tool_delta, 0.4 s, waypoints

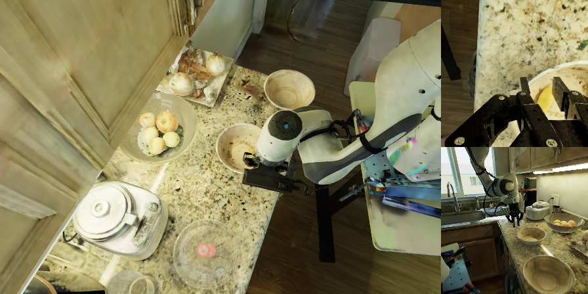R 136 853 356, -1 99 11, -97 -3 24, 33. Camera 961, 0 89 46, 100 0 0

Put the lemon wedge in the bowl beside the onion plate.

R408530537505511525501
